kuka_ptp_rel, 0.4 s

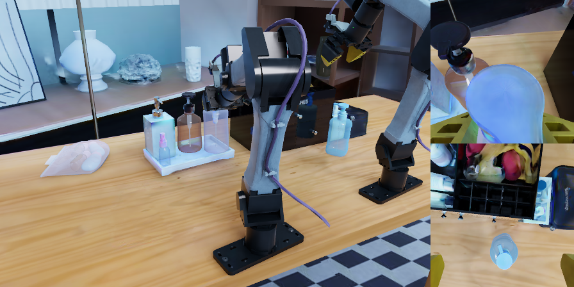R joints -13 77 98 -82 -6 -12, 277 -279 304, 49 -2 -87, 0 -100 2, 93. L joints -22 79 52 -4 -9 -5, 398 95 192, 84 -18 -51, -21 -98 0, 36. Camera -445 618 503, 78 -48 -41, -53 -85 0

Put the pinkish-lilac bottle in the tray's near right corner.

L: PTP_REL {A1 2.49, A2 5.02, A3 -0.11, A4 3.07, A5 5.18, A6 2.56}
L: GRIP(0.0)
